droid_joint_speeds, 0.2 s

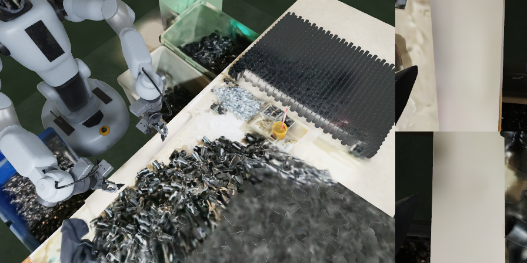R joints -144 -74 81 18 65 7 -87, 696 -182 65, 2 47 -88, 100 2 3, 91. L joints 135 83 -89 -40 -47 22 74, 683 61 74, 8 -18 -98, -100 -2 -8, 90. Camera 1152 -195 1095, -30 34 -89, 75 66 0

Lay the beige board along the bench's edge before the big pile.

[0.30, 0.05, -0.72, 0.15, 0.67, 0.07, 0.01, 0.08, -0.16, -0.02, 0.00, 0.02, 0.00, -0.01, 0.17, 0.08]
